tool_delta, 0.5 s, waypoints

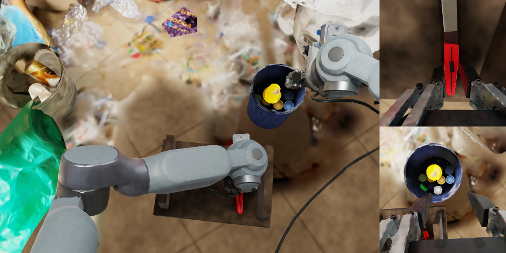R 280 920 417, 2 97 26, 99 1 -13, 57. L 145 1167 199, 6 100 -6, 100 -6 3, 21. Camera 1192, 0 95 32, 100 0 0

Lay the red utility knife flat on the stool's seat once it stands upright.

R500500500500500500501 L500499405500500500479
